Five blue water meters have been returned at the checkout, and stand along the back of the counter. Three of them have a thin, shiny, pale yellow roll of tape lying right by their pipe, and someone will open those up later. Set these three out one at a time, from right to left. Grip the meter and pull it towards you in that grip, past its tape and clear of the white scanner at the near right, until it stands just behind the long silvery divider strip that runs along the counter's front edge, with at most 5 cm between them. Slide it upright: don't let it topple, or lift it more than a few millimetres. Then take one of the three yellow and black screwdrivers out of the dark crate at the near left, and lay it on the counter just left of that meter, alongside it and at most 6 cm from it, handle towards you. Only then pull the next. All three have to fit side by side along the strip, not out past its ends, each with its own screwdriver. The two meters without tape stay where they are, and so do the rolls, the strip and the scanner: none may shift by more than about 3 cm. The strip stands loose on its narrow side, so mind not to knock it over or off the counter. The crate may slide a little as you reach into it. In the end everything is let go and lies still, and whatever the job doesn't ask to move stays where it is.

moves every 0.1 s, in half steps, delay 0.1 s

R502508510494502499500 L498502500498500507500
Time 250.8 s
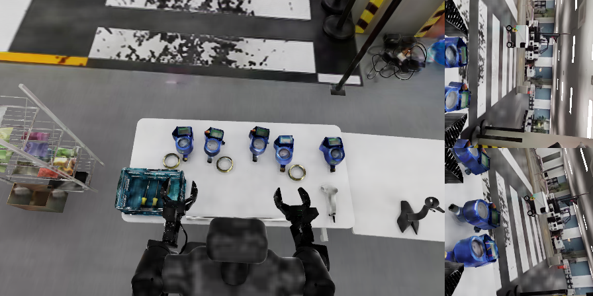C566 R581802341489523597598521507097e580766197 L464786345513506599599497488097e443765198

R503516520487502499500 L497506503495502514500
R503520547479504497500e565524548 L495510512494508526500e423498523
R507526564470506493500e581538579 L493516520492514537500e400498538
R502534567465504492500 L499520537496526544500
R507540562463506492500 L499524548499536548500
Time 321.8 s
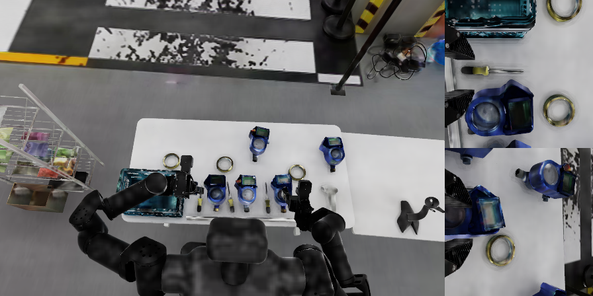C566 R589818339504577564600500494043e614767223 L476817335515598516599486493042e396741285

hold
hold
hold
hold
hold
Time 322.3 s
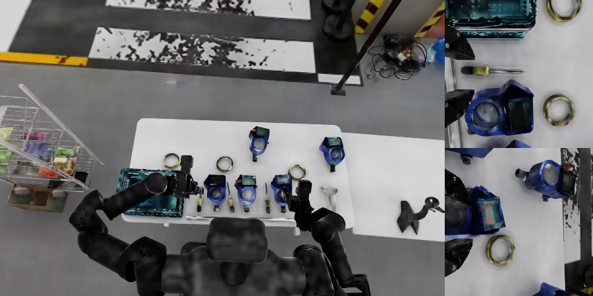C566 R589818339504577564600500494043e614767223 L476817335515598516599486493042e396741285

done
